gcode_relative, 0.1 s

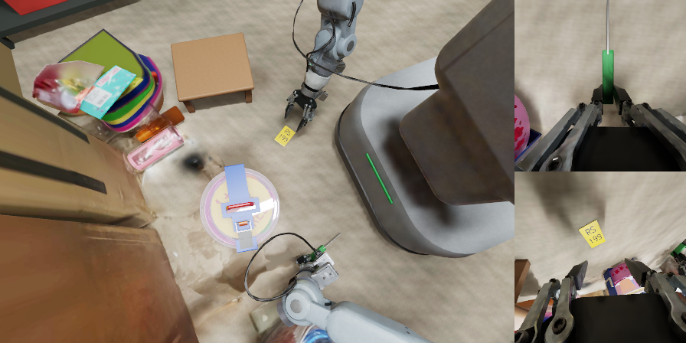R 166 -296 109, 48 31 -82, -18 95 25, 71. L 290 160 39, -33 -9 -94, -26 97 0, 18. Camera 418 -16 937, -8 -19 -98, -92 39 0

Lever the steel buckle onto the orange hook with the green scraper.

T1 G91 G1 X-10.6 Y-9.4 Z-5.9 A-2.6 B-3.1 C3.8 S70.5
T2 G91 G1 X0.8 Y1.7 Z0.1 A0.3 B-0.1 C-0.2 S0.0
